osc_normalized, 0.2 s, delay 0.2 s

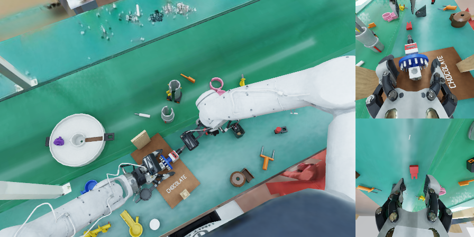R 389 -213 72, 3 -5 -100, 99 17 2, 52. L 337 -6 53, 12 -93 -36, -99 -10 -10, 87. Camera 216 4 910, 29 -14 -95, -44 -90 0

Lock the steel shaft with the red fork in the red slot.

[0.009, -0.007, -0.036, -0.020, 0.013, 0.003, 0.13, 0.000, 0.000, 0.000, 0.000, 0.000, 0.000, -0.48]
